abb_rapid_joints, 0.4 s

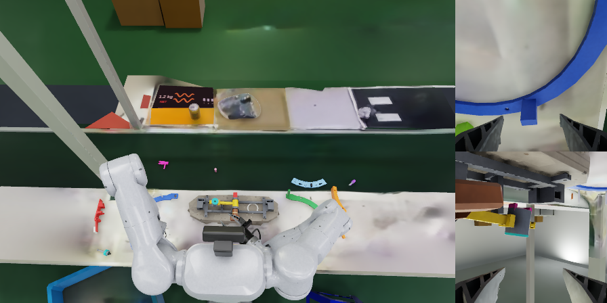R joints -26 -49 -55 -122 -150 34 67, 258 14 138, 70 70 -14, -71 70 1, 45. L joints 143 70 -71 -140 -61 31 20, 178 398 103, 11 43 -89, -98 19 -3, 45. Camera -124 -32 1317, 53 4 -85, 3 -100 -2
T_ROB_R: MoveAbsJ [-25.8,-49.5,-55.2,-121.9,-149.7,34.3,67.2], vmax, fine, tool0;
T_ROB_R: g_MoveTo 44.7;
T_ROB_L: MoveAbsJ [143.4,70.5,-70.6,-139.9,-60.8,31.4,19.6], vmax, fine, tool0;
T_ROB_L: g_MoveTo 45.0;

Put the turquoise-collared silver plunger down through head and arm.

T_ROB_R: g_MoveTo 45.5;
T_ROB_L: MoveAbsJ [145.7,69.1,-66.3,-139.0,-58.1,31.2,22.6], vmax, fine, tool0;
T_ROB_L: g_MoveTo 45.6;
